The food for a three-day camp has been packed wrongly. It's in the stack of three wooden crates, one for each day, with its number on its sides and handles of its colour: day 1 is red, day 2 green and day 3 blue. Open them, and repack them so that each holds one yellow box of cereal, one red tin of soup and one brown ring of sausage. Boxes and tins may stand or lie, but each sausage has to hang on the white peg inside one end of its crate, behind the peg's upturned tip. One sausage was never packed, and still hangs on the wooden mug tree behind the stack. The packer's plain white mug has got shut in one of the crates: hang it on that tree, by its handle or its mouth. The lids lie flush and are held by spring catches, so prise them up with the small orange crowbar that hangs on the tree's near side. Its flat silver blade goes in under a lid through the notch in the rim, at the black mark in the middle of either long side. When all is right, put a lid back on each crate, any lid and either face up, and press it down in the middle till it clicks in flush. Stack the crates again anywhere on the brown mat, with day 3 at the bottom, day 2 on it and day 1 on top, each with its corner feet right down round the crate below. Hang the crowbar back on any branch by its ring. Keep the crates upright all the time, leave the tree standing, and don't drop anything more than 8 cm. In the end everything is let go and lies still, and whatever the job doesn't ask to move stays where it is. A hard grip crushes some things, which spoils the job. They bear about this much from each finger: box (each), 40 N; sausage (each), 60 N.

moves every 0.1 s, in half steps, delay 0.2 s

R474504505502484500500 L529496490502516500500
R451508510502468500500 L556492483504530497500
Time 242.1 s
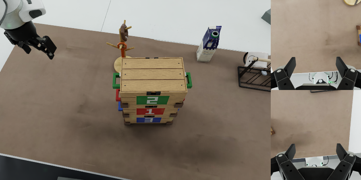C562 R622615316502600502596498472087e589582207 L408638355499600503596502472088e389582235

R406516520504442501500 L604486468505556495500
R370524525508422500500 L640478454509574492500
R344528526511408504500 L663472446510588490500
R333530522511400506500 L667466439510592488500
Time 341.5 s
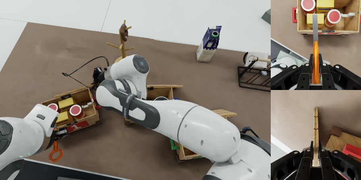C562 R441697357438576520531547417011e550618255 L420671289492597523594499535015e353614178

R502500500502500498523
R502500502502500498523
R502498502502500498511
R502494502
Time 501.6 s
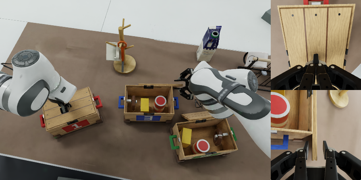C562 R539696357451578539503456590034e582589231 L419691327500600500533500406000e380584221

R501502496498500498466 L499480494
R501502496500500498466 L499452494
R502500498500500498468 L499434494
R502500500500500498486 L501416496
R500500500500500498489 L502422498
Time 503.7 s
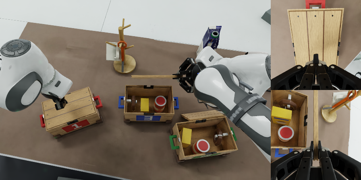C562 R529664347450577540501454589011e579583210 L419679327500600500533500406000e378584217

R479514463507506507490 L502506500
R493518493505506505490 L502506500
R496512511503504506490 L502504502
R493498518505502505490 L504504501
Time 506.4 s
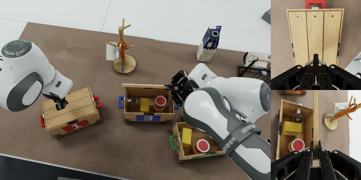C562 R522664337448573545506450586011e577581199 L419680326500600500534500406000e379584217

R506526499
R508518500
R510512500
R512510500
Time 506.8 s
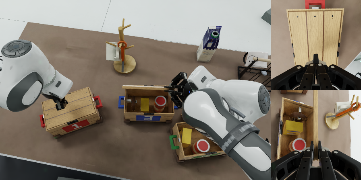C562 R522666336448573545505450586011e577581200 L419680326500600500534500406000e379584217

R514510499
R516510497
R516510497
R513508495
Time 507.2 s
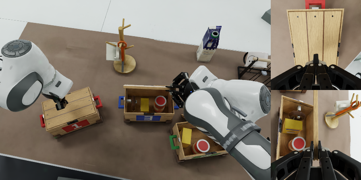C562 R523667337449573546506450586011e577581200 L419680327500600500534500406000e379584217

R513508493
R509508492
R507510493
R507512495
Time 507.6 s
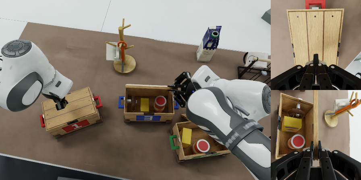C562 R525667337449573546506449586011e577581200 L419680327500600500534500406000e379584217

R506516497
R504518499
R504520499
R504520499
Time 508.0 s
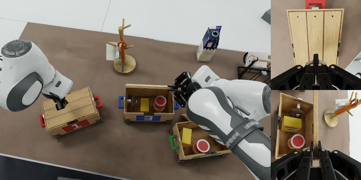C562 R525667337449572546506449586011e577581200 L419680327500600500534500406000e379584217

R504520499
R504520499
R504520499
R504520499
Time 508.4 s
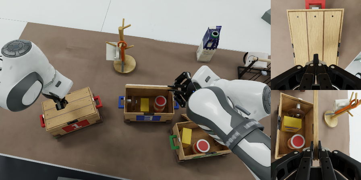C562 R525667337449572546506449586011e577581200 L419680327500600500534500406000e379584217

R504518501
R504508501
R504502501
R504502501
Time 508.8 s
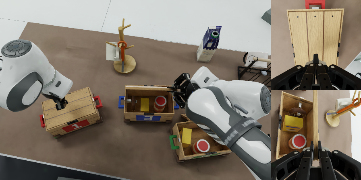C562 R525669337449573545505450587011e577581201 L419680327500600500534500406000e379584217

R504502501
R504502501
R504502501
R504502501
R504502501
R504502501
R504502501
R504502501
R496504509500500500529
R487506517500500500529
R489506516500500500529
R484502511500498500516
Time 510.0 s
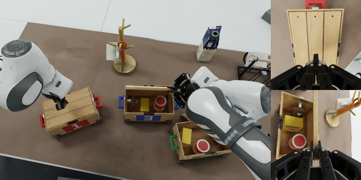C562 R525669337449573545506450586017e577581202 L419680327500600500534500406000e379584217

R482494500
R479490488
R480500471
R483512456
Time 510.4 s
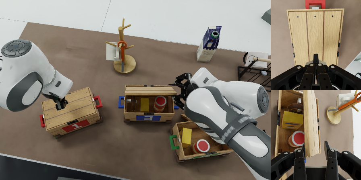C562 R527673338450574545507451587040e577582204 L419680327500600500534500406000e379584217

R485526446
R487530441
R487530443
R486528450
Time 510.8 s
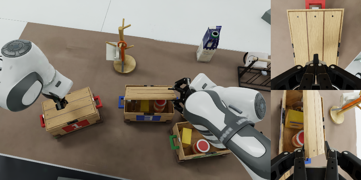C562 R527678335450574545506451587040e577582204 L419680327500600500534500406000e379584217

R486520460
R486516468
R484500471
R483494467
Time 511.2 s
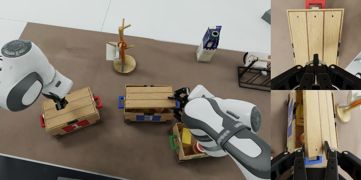C562 R527686330450574546506450587040e577582204 L419680327500600500534500406000e379584217

R484486460
R483480454
R483470444
R482462438
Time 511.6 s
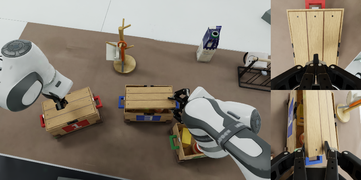C562 R527686329451573546505449586040e577582203 L419680326500600500534500406000e379584217

R481458447
R480456459
R479462467
R479468474
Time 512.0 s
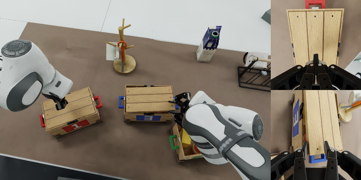C562 R528686325451574546506450586040e577581199 L419680326500600500534500406000e379584217

R477472478
R478472480
R480474481
R487482484
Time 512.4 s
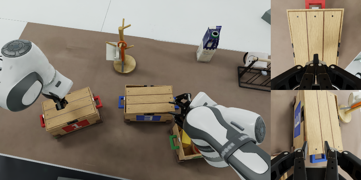C562 R527684323450574546506450586040e578581196 L419680326500600500534500406000e379584217

R493492487
R498500492
R500506498
R501506504
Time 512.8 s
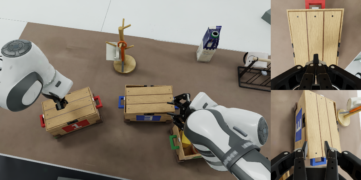C562 R525680321449573546505450586040e578581193 L419680326500600500534500406000e379584217

R501504506
R501502506
R501502506
R501502506
R501502506
R501502506
R501502506
R515504505491516498494 L528500497500504500500
R531504504485532495494 L555500491500506500500
R545504501476548490495 L603498484500512500500
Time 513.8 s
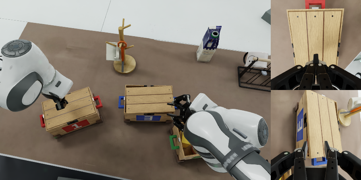C562 R525681320449573545506450587039e578581192 L419680326500600500534500406000e379584217

R550504496478554490500 L591500486500510500500
R559500490473560489500 L615500484500510502500
R560496486478556490500 L580502491
R571492480473566489500 L606500488500506500500
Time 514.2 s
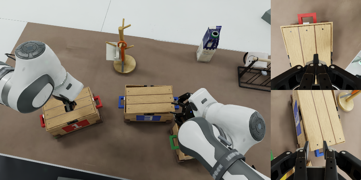C562 R530682322462581545523461589034e575582192 L430680324500600500527500404000e380584219

R567492479476556490500 L578500493
R579490476469572488500 L606500488502508500500
R562488482476556490500 L578500493
R575484485467572496500 L608500487502508498500
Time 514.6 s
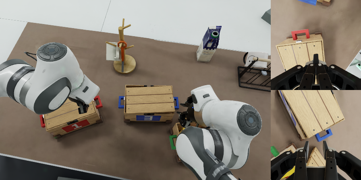C562 R539684321480589541548473583034e570583188 L443679323499600499522500402000e382583223

R585482487459588500500 L631500484502510498500
R600482491451604508500e472504542 L659500481502512498500
R603482494450612514500e495498568 L677502480502514498500
R602484498452612526500 L684504480500516498500
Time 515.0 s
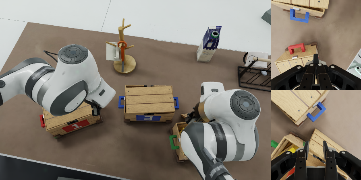C562 R552685317496596527577486562034e564584188 L457679320499600500515500401000e386583228

R594488502454612535500 L682504485500516498500
R589494505458612547500 L679504487500516500500
R585496508464614556500 L675504490502516502500
R580494511474614564500 L640528495503512504500
